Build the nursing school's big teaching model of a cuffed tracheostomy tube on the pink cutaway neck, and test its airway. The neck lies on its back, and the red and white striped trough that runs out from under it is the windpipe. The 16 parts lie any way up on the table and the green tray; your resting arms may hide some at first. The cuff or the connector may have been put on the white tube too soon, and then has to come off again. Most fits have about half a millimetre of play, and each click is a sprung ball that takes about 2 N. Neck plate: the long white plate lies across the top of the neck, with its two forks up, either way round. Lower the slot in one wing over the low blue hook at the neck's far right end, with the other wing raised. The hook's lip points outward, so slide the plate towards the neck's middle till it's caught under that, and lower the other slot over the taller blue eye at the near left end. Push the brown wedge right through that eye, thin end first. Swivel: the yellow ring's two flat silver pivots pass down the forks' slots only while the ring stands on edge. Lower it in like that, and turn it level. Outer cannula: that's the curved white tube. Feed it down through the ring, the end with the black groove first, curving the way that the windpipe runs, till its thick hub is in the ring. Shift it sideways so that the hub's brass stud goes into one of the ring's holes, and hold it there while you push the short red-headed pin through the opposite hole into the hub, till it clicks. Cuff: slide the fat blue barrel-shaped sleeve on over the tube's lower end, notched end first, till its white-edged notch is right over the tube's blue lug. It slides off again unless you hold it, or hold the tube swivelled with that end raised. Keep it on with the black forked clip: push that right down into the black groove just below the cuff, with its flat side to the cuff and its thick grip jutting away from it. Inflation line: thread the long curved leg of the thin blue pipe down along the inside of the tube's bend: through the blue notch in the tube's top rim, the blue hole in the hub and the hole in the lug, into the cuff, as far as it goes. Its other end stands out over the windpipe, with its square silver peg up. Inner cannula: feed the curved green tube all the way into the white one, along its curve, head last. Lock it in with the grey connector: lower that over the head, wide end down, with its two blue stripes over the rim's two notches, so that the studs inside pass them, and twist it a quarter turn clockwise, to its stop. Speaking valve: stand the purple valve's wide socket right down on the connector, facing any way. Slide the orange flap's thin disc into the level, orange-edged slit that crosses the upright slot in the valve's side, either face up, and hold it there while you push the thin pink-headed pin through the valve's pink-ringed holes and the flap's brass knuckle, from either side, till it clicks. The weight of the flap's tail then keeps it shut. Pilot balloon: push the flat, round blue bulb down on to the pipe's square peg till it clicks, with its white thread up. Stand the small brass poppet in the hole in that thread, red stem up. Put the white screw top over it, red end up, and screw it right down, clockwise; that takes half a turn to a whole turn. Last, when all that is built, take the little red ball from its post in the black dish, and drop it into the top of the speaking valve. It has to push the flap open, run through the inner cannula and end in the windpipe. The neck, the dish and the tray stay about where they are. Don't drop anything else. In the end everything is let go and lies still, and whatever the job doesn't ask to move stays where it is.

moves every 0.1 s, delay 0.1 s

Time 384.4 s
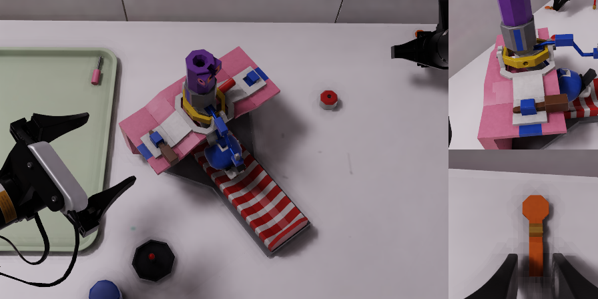C565 R582714395498586552600498505021 L457670327572530563562514423098

R497500501
R497499501
R497499500
R496500500
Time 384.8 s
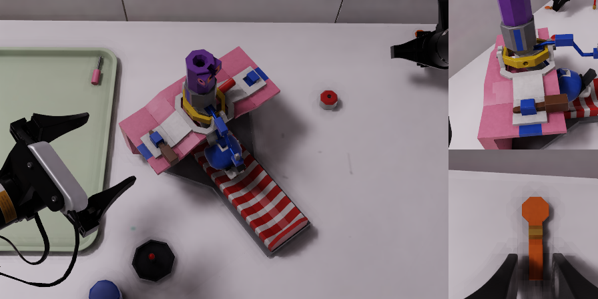C565 R582714395498586552600498506021 L457670327572530563562514423098

R497500499
hold
hold
hold
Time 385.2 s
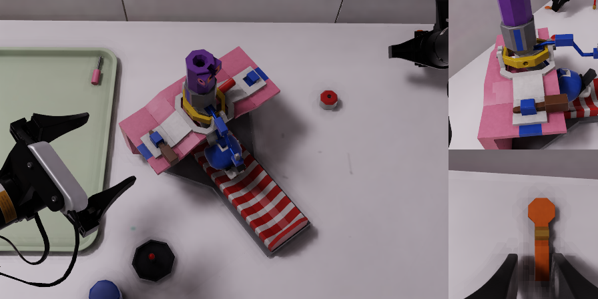C565 R581714395498586552600499506021 L457670327572530563562514423098

hold
R500500499500500499479
R500500499500500499479
R500501499500500500492
R500500499500499500492
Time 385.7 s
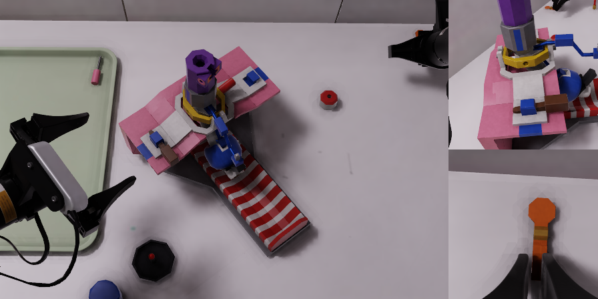C565 R581714395499585552600498505008 L457670327572530563562514423098

R500500499500499500492
hold
hold
hold
